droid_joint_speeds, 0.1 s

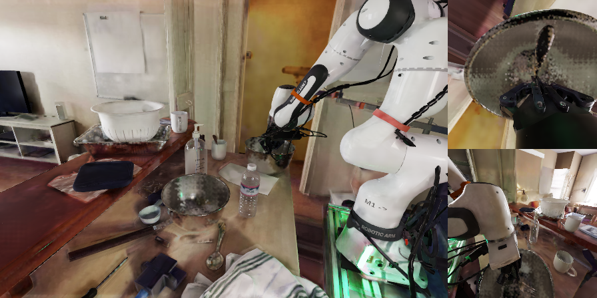R joints -92 5 47 -145 -21 163 26, 383 -358 90, 15 -21 -97, 79 61 0, 8. Camera 214 636 505, 35 -86 -38, -92 -39 4

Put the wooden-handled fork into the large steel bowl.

[0.04, 0.07, -0.06, 0.02, -0.14, 0.02, 0.10, 1.00]
